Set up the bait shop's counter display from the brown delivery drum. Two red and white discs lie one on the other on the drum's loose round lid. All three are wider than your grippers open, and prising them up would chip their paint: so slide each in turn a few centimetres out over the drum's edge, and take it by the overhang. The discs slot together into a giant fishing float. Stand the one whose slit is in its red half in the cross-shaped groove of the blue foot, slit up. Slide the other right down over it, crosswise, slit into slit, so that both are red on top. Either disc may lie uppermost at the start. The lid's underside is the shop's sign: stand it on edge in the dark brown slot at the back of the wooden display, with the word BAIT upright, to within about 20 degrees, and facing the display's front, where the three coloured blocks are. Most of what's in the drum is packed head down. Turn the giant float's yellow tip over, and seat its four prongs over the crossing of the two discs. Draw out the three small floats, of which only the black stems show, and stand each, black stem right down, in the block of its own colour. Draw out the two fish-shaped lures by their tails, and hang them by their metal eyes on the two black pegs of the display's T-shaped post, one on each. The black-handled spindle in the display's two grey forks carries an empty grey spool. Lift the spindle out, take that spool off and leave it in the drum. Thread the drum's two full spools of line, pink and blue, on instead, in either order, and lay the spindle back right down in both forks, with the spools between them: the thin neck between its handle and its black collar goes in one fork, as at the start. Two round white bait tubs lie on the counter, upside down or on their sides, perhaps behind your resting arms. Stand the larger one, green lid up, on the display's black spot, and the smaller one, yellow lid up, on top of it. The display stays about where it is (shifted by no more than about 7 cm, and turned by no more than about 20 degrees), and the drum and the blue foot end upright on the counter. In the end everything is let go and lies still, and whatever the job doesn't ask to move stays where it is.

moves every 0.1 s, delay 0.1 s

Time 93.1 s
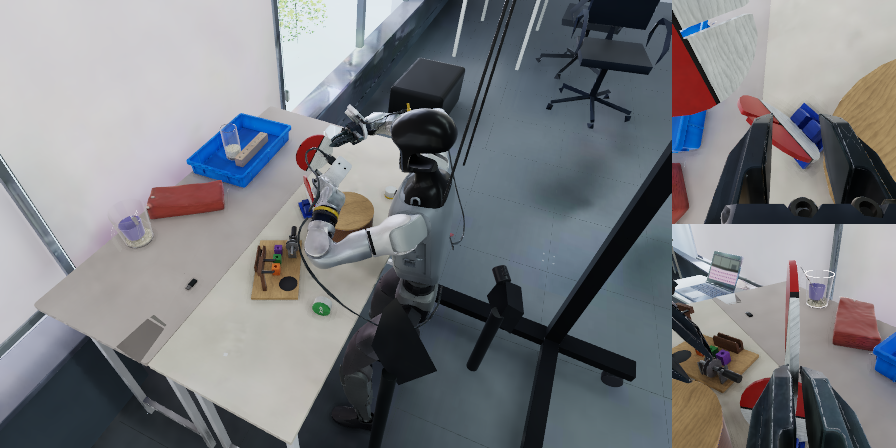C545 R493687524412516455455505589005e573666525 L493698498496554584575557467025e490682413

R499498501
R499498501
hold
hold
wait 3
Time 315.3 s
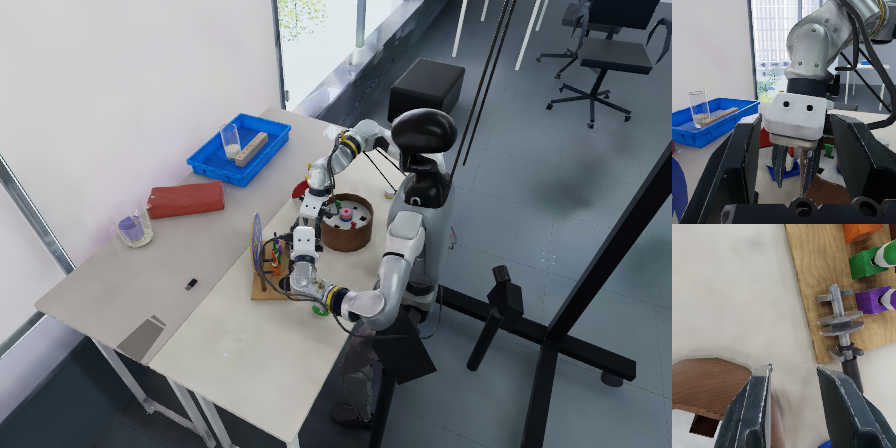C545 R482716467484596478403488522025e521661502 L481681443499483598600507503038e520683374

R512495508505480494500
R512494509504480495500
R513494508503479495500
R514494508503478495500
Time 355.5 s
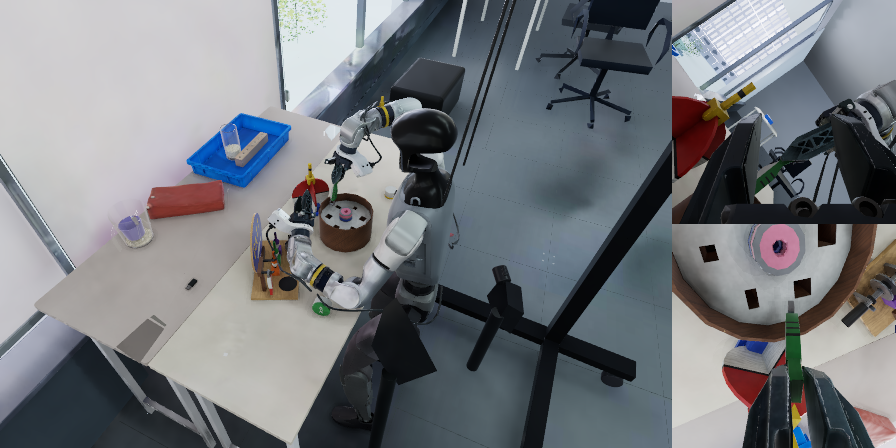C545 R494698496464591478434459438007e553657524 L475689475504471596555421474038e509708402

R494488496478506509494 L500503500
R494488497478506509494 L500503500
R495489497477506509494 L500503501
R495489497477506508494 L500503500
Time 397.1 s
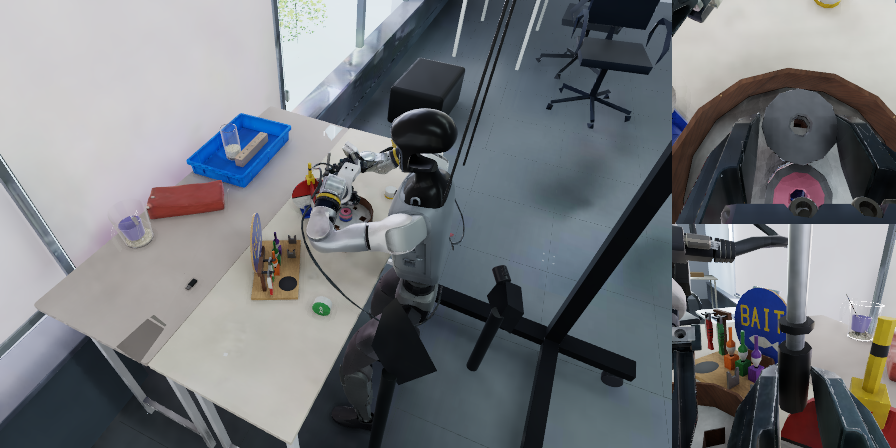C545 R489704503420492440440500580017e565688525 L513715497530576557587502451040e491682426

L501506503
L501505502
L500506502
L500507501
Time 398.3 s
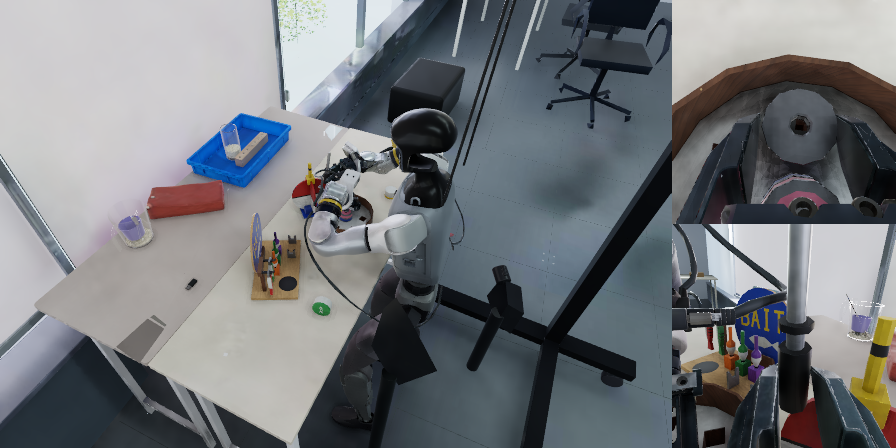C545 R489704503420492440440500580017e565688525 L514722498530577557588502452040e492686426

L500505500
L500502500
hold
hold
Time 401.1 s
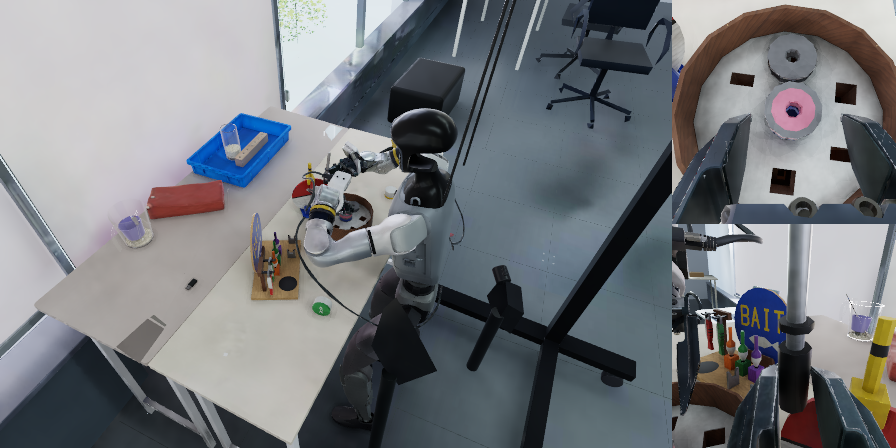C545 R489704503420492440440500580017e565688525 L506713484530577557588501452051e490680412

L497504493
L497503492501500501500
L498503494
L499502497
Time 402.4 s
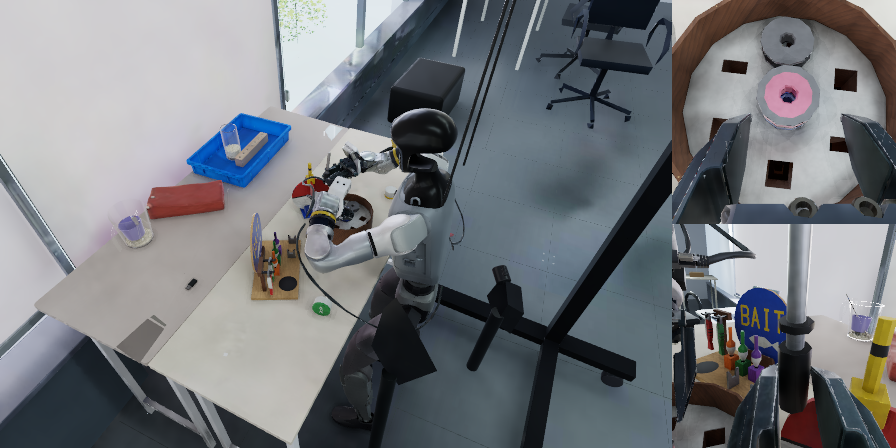C545 R489704503420492440440500580017e565688525 L507717483530577557587502451051e491682411

L500506506
L501507506
L501507505
L501507505
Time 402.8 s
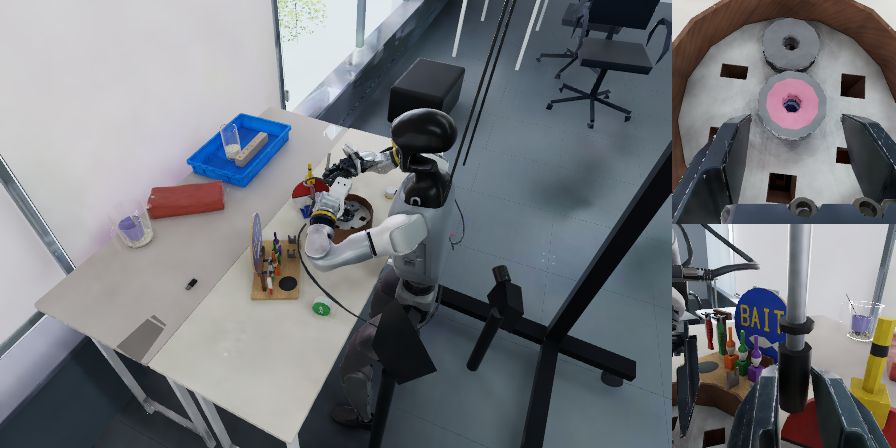C545 R489704503420492440440500580017e565688525 L508719485530577557587502451051e491683413

L501506505
L501507505
L501507506
L501507506
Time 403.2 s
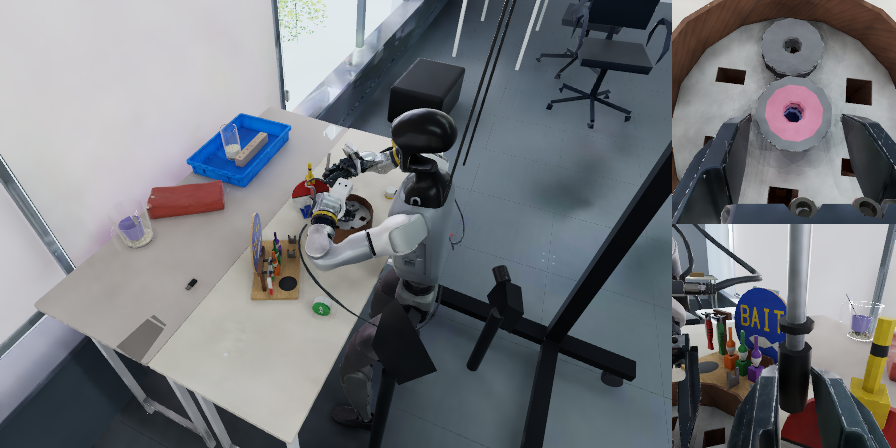C545 R489704503420492440440500580017e565688525 L508721487530577557587502451051e491685414

L502506506
L501504503
L500502501
hold
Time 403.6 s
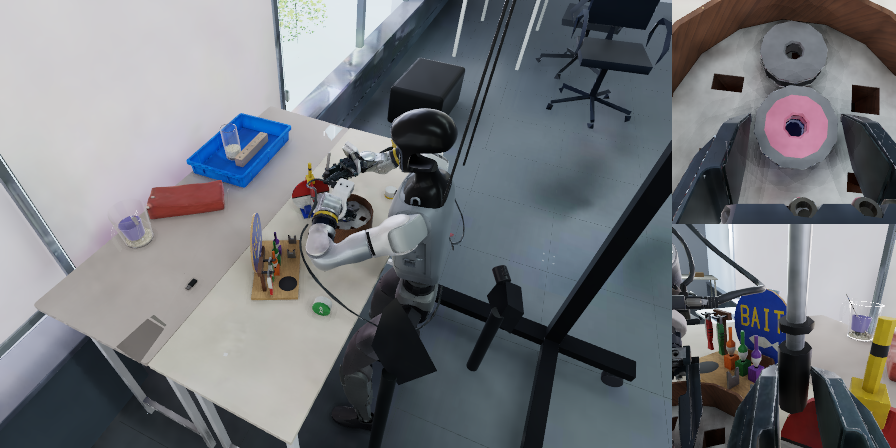C545 R489704503420492440440500580017e565688525 L509722488530577557587502451051e491686415

hold
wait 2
L499501500500500500460
L499501500500500500460
L500501500500500500460
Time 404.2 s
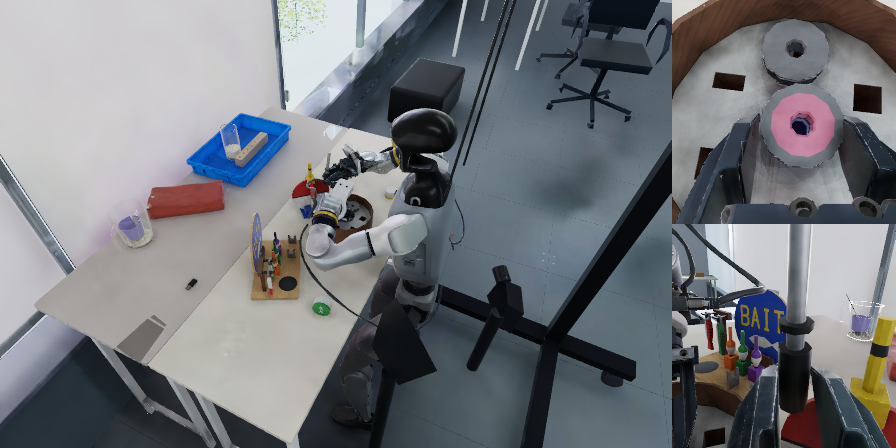C545 R489704503420492440440500580017e565688525 L509722488530576557587503451040e491686415

L500501500500500500460
L500500500500500500460
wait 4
L500492500
L500482500
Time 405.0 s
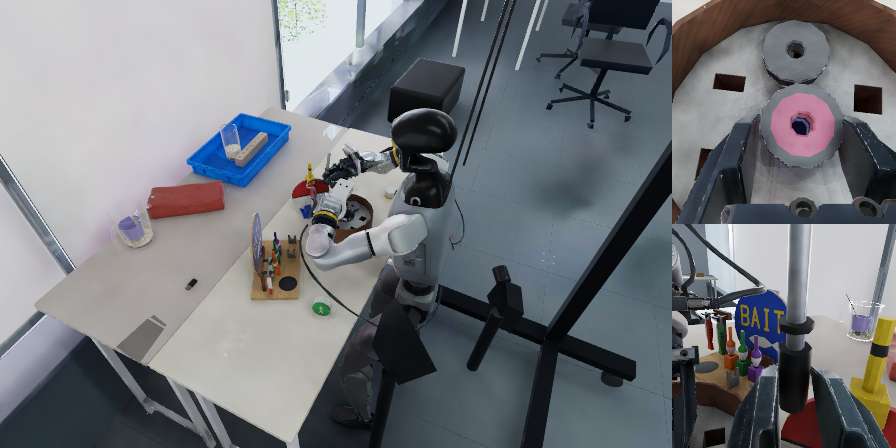C545 R489704503420492440440500580017e565688525 L508721488529577557588503452040e491684416

L500466502499500499490
L501455504
L495448508498502498490
L489446512496502497490
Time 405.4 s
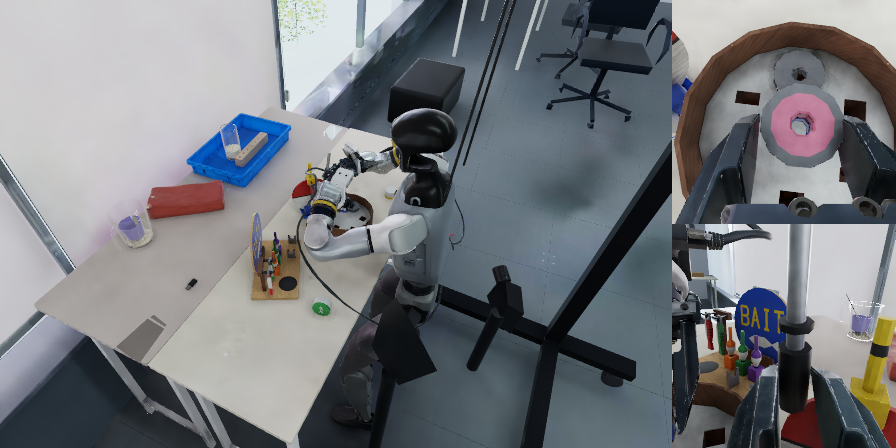C545 R489704503420492440440500580017e565688525 L507706490529578555586503450040e490674420

L479446512495499499490
L473448509495496500490
L467451506497494503490
L467450506499494505490
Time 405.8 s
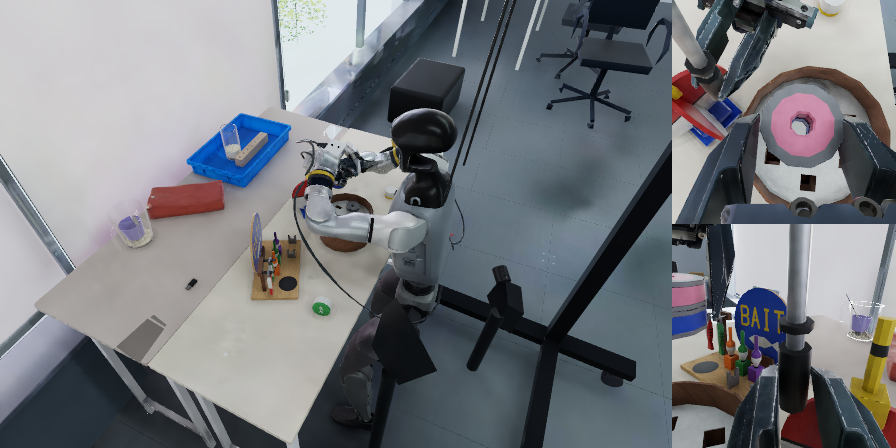C545 R489704503420492440440500580017e565688525 L499689493527581552587502452040e491661425

L470448506503496507490
L473446505506497508490
L482465503505498505490
L490484501502498502490
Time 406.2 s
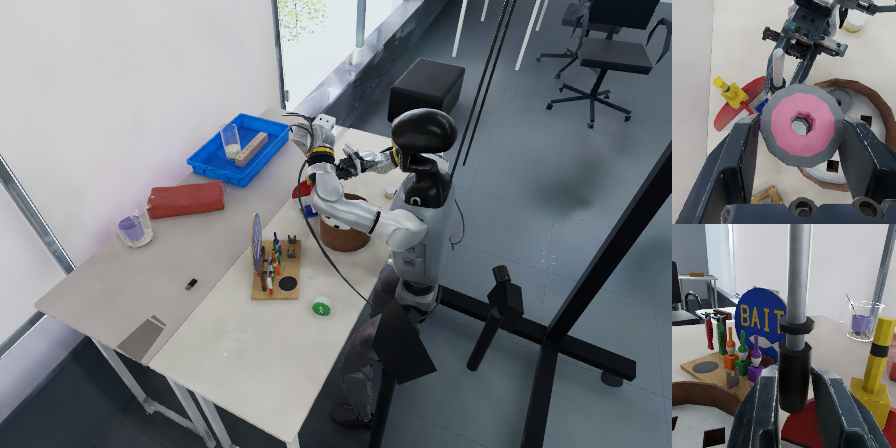C545 R489704503420492440440500580017e565688525 L490672495519580557589511455040e494651428

L497497500
L498497500
L499497500
L499497501
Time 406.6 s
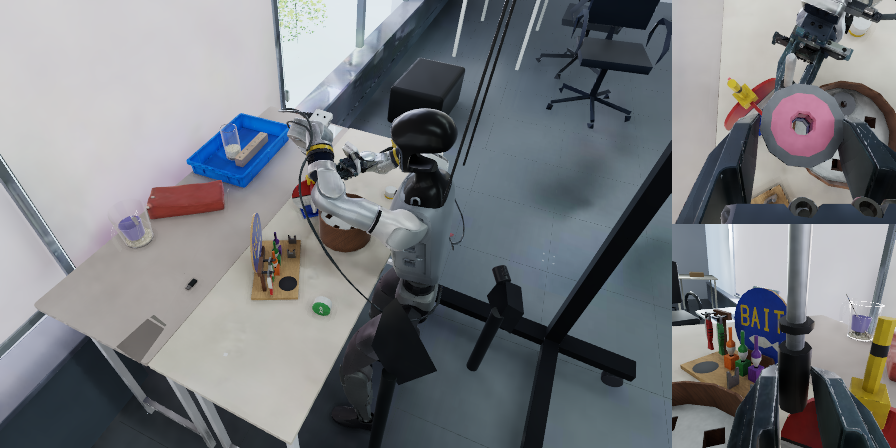C545 R489704503420492440440500580017e565688525 L490672495520580557589510455040e495650428

L499497501
L499497500
L499497500
L499497500
L499497500
L499497500
L499497500
L499497500
L499497500
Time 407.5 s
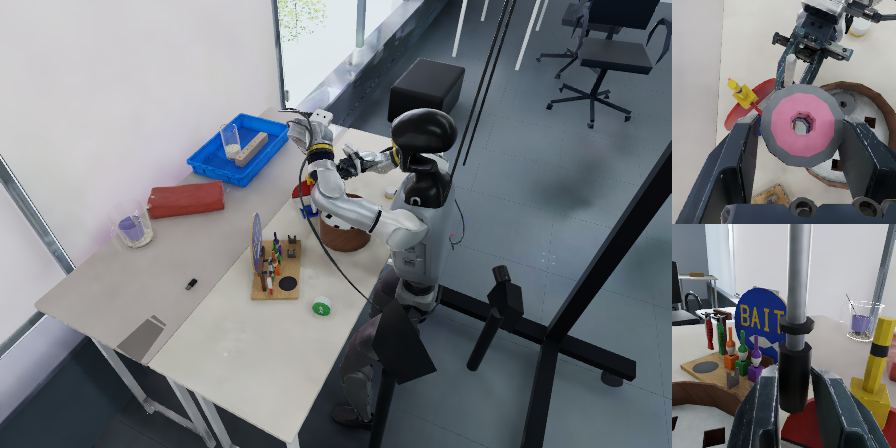C545 R489704503420492440440500580017e565688525 L490672495519580557589511455040e495650428

L499498500
L499498500
L499498500
hold
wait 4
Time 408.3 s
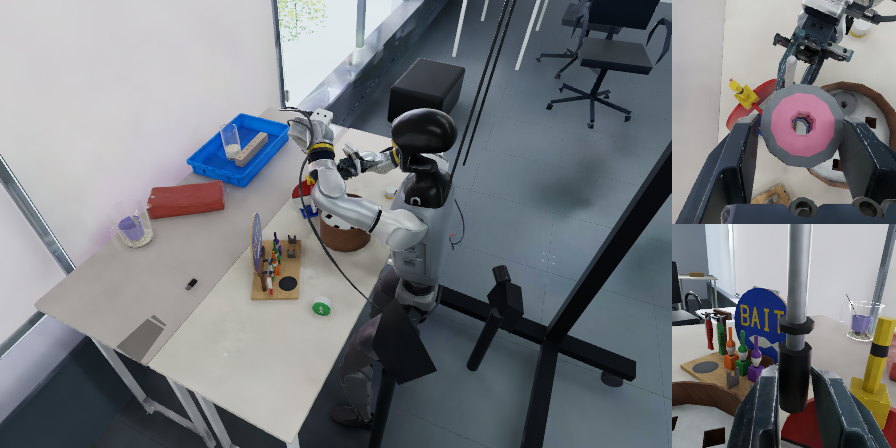C545 R489704503420492440440500580017e565688525 L490671495519580557589511456040e495649429

hold
L501500503
L502501505
L503501506
L503501507
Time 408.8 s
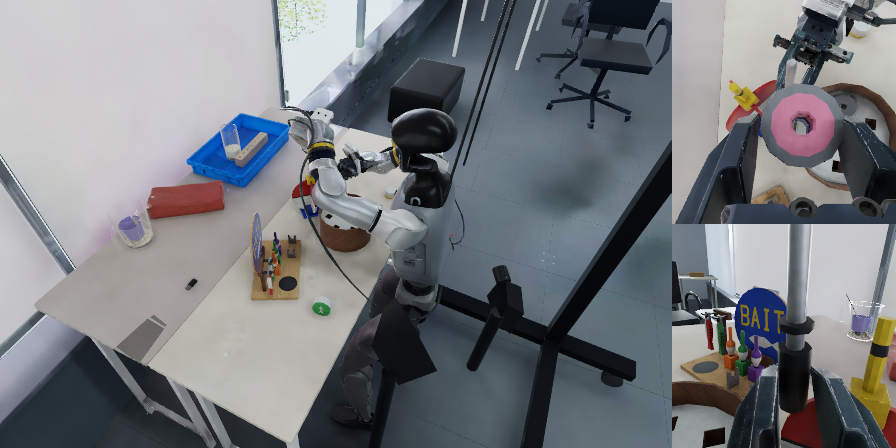C545 R489704503420492440440500580017e565688525 L491672496519580557589511455040e496649430

L504500508
L503500507
L503500507500500499490
L503500507
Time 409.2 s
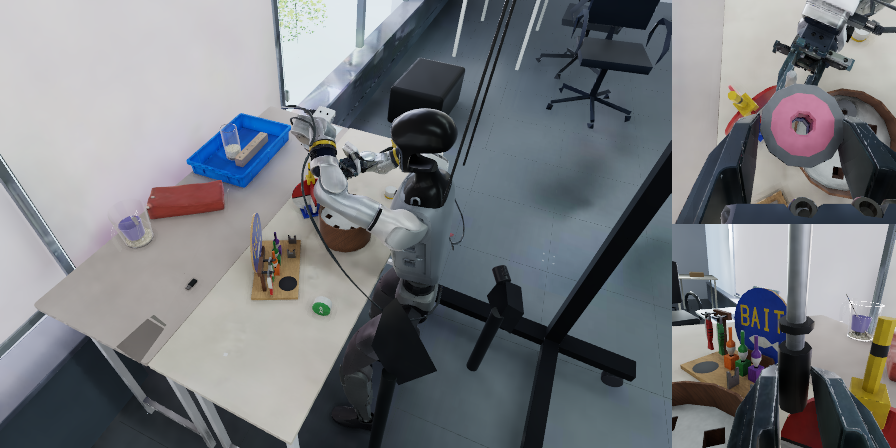C545 R489704503420492440440500580017e565688525 L492672499519580557589511456040e496649432

L503500507
L503500507
L503501507
L503501507
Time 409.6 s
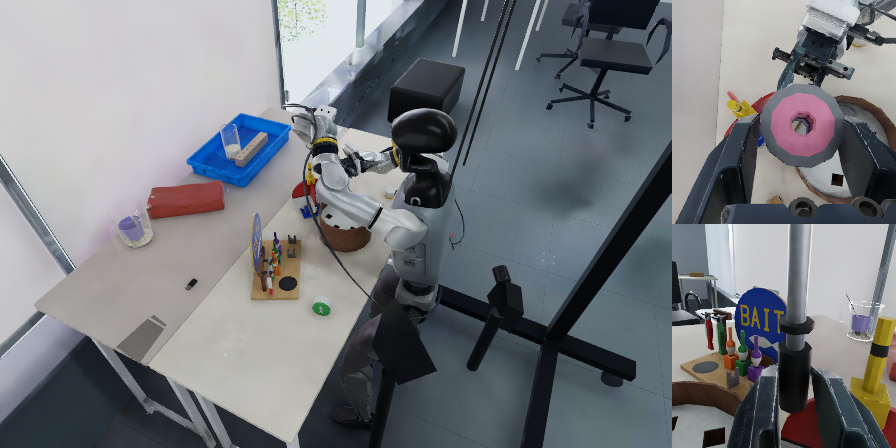C545 R489704503420492440440500580017e565688525 L493672501520580557589510455040e497649434

L503500507500500499490
L504500507
L503501506
L503501506
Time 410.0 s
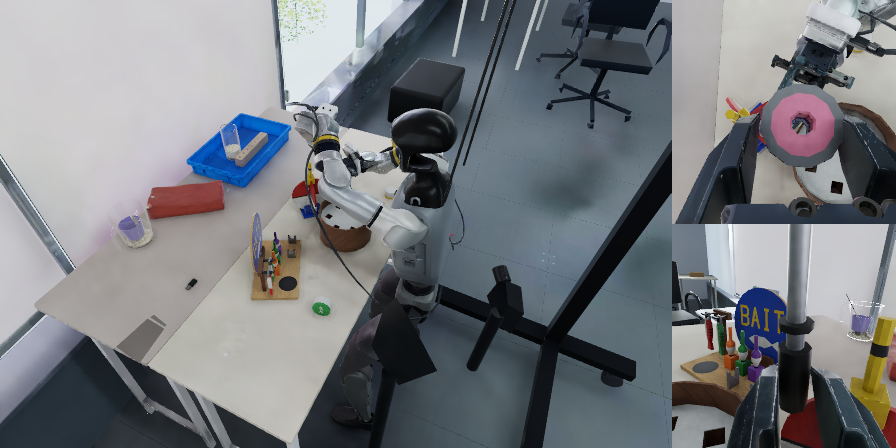C545 R489704503420492440440500580017e565688525 L494672503520580557589509456040e498649437

L503500507
L503500507
L503501507499501500490
L503501507
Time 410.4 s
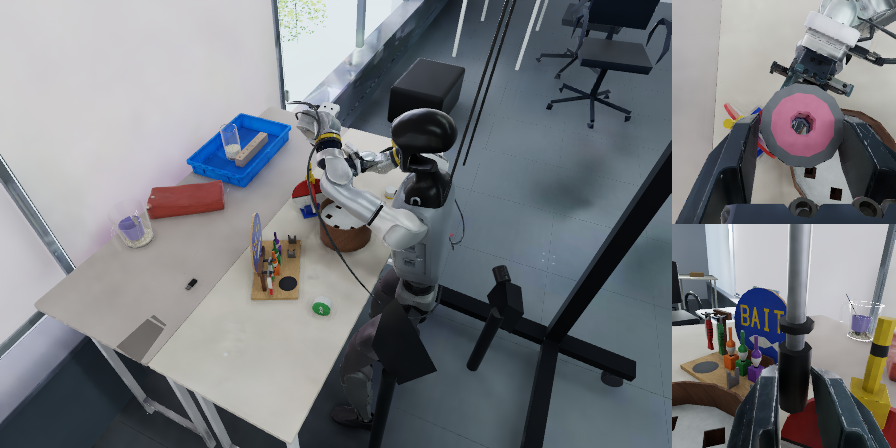C545 R489704503420492440440500580017e565688525 L495672506521580556589509455040e500649439

L502502507
L501502505
L501503504
L501503504
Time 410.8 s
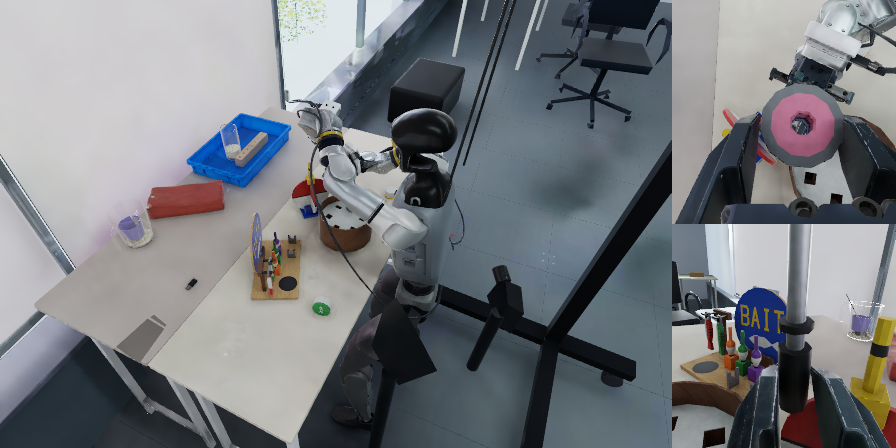C545 R489704503420492440440500580017e565688525 L496673508521580556589508455040e501649441

L500504503
L500505502
L499506500
L500508499
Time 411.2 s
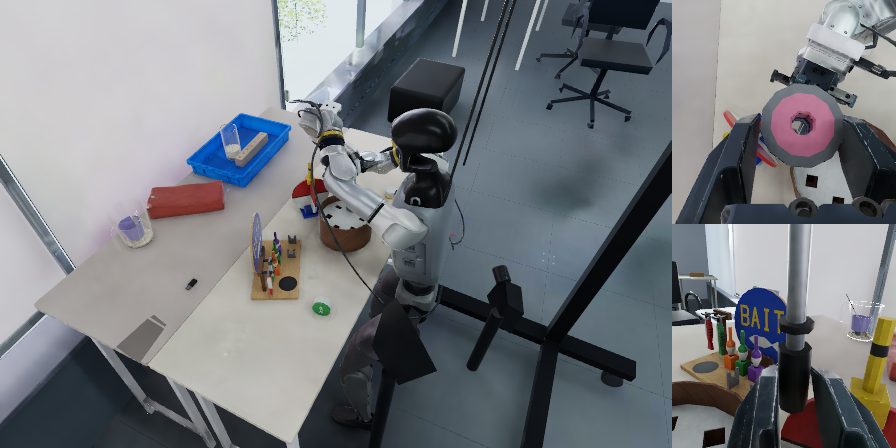C545 R489704503420492440440500580017e565688525 L496674509520580556589509455040e501650442

L500508499
L501507499
L501507500
L501507500
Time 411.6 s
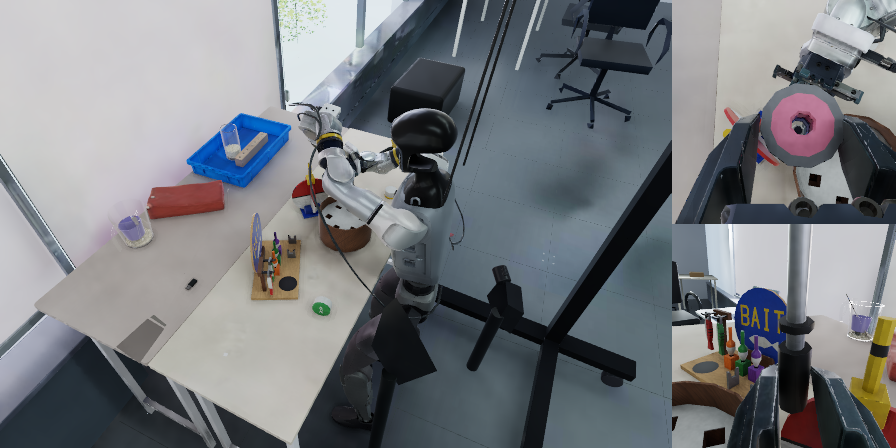C545 R489704503420492440440500580017e565688525 L495676508519581556589509456040e500651441

L501508500
L502509499
L502507499
L502507499
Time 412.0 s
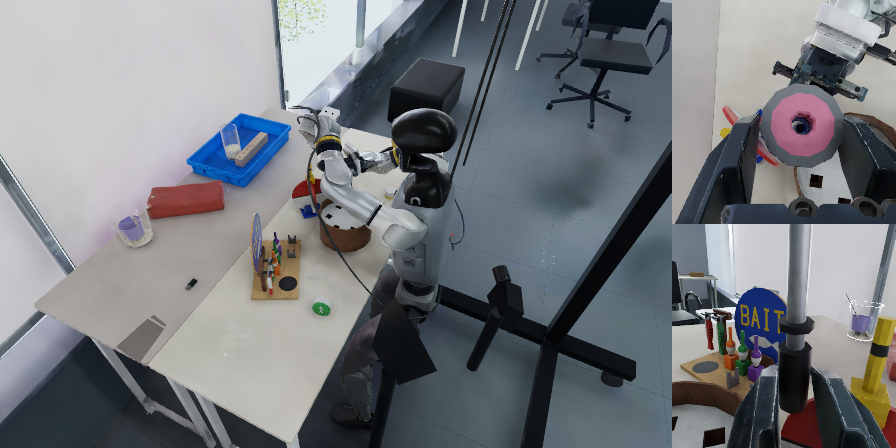C545 R489704503420492440440500580017e565688525 L495678508519581556589509455040e499652440

L501508500
L501508500
L501508500
L501508500
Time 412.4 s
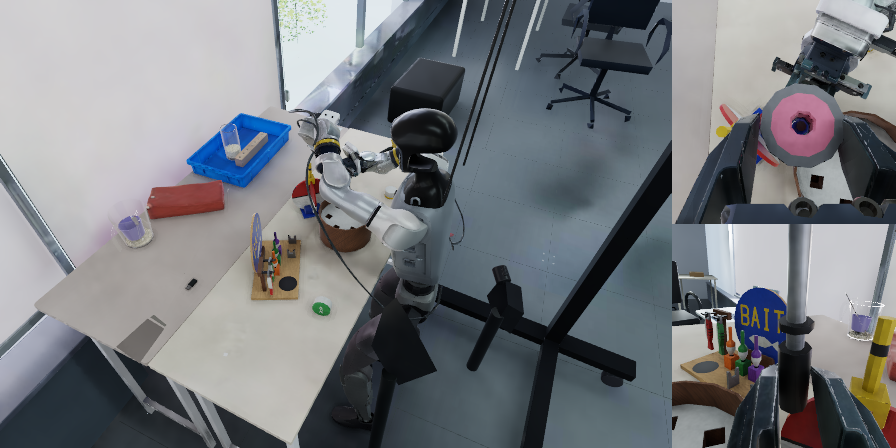C545 R489704503420492440440500580017e565688525 L495681508520581556589509456040e498654440

L501508499
L501508499
L501508499
L501508500
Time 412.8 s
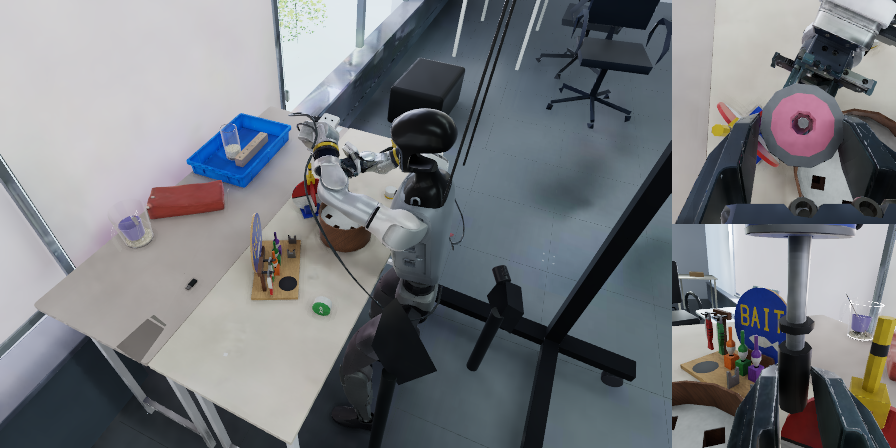C545 R489704503420492440440500580017e565688525 L495684508520581556589509455040e497656439

L501508500
L501508500
L501508500
L501508500
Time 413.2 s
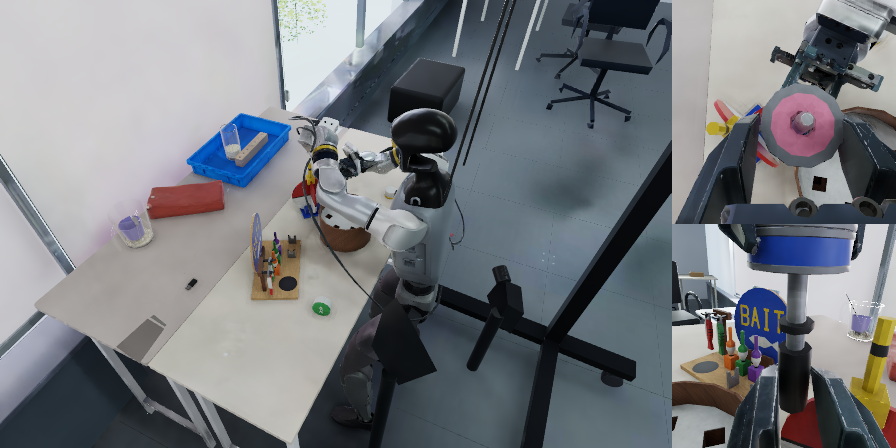C545 R489704503420492440440500580017e565688525 L494687508520581555589509455040e496657439

L501508500
L501507500
L501507500
L501508499
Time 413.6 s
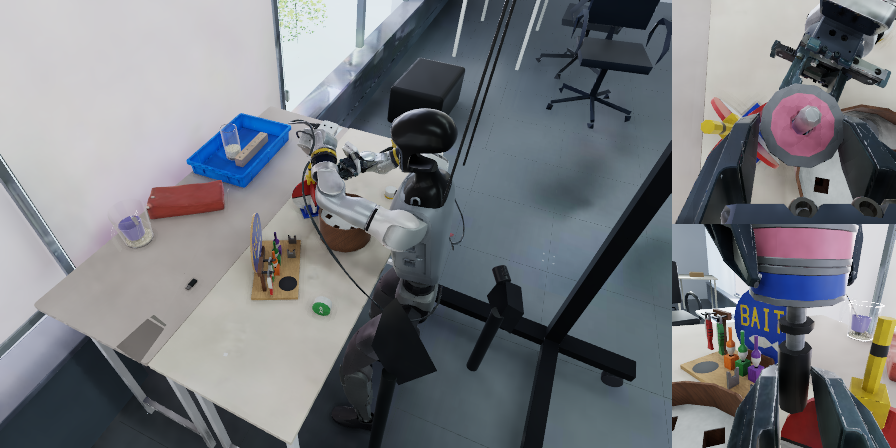C545 R489704503420492440440500580017e565688525 L494689508520581555589509455040e495659438

L501507499
L502504500
L502502500
L502502500
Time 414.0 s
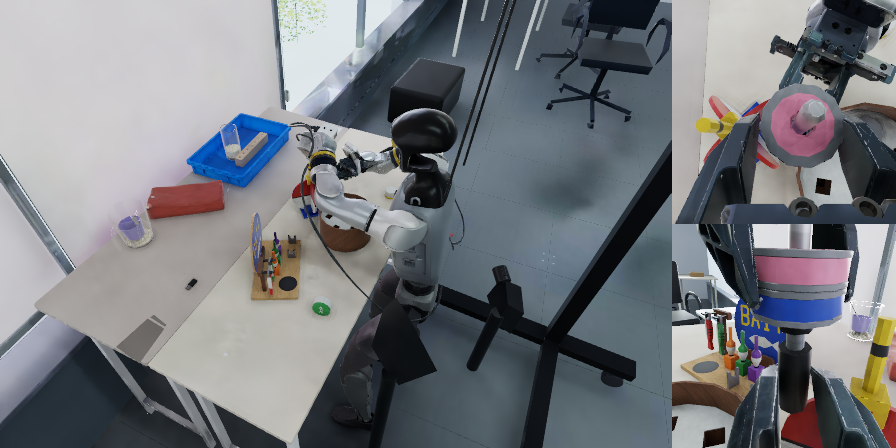C545 R489704503420492440440500580017e565688525 L494690508520581556589509455040e495660438

L502502500
L502501500
L502501500
L502501500
L502501500
L502501500
L502501500
L502500500
hold
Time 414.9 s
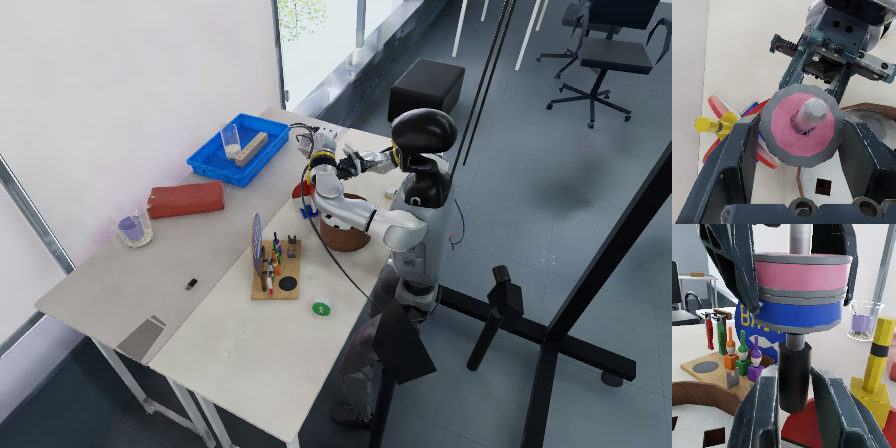C545 R489704503420492440440500580017e565688525 L494691508520581556589509455040e495660438

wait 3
L501500500500500499514
L501500500500500499514
L501500500500500499512
hold
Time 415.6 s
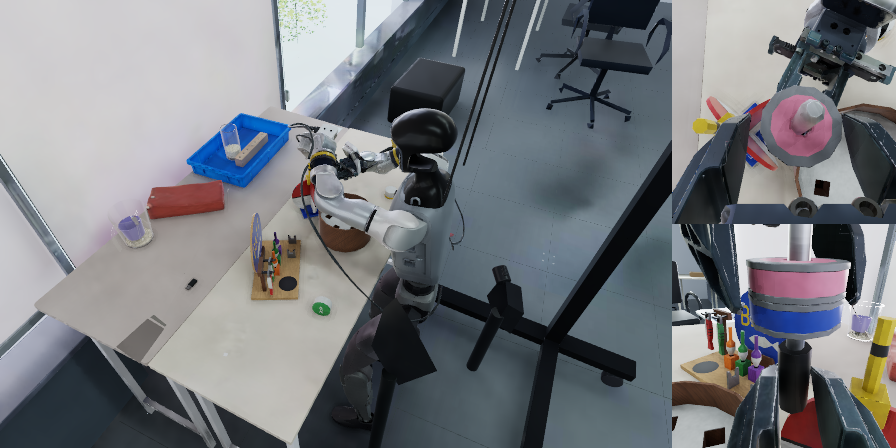C545 R489704503420492440440500580017e565688525 L494691508521580556589508455053e495660438

hold
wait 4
L499496496
L497491493
L495484488
